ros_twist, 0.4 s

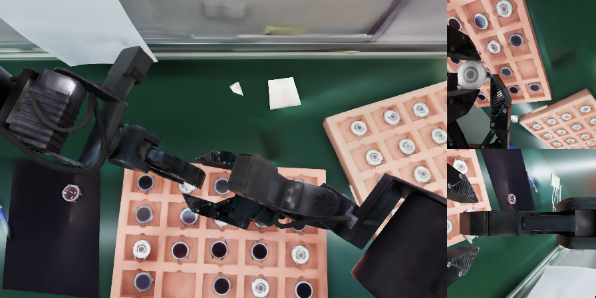R 258 42 257, 27 74 -61, 94 -34 0, 60. L 259 52 262, -21 -58 -79, -27 -74 61, 41. Camera 179 5 785, 24 -2 -97, -2 -100 2

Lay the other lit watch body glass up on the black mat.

right_twist: {linear: {x: 0.001, y: 0.001, z: -0.002}, angular: {x: -0.01, y: 0.00, z: 0.00}}
right_gripper: {position: 0.032}
left_twist: {linear: {x: 0.001, y: 0.001, z: -0.001}, angular: {x: 0.01, y: 0.00, z: 0.00}}
left_gripper: {position: 0.030}
